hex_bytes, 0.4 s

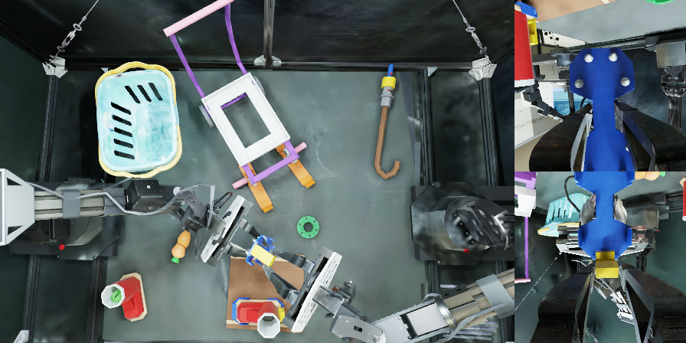R 19 636 -78, -72 54 44, -51 2 -86, 22. L -6 712 -62, 78 41 -47, 52 -1 86, 18. Camera 866, -1 99 15, 100 1 0

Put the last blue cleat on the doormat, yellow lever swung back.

77D7FF7F6804B2A7FAFFF80080E7F7800800800FFF
